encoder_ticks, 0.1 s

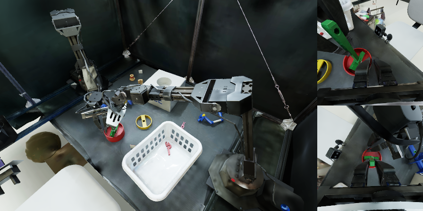R joints 12 23 -4 12 43 -25, -153 65 106, -24 43 -87, 85 52 2, 11. L joints -22 7 54 19 -27 -11, -188 98 44, -45 -69 -57, -83 55 -1, 4. Camera -345 -354 654, 54 42 -73, 62 -79 0
2185,2305,2003,2185,2532,1760,11,1795,2125,2662,2265,1739,1925,4

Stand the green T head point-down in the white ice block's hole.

2186,2296,1994,2181,2547,1767,0,1795,2125,2664,2265,1740,1924,0
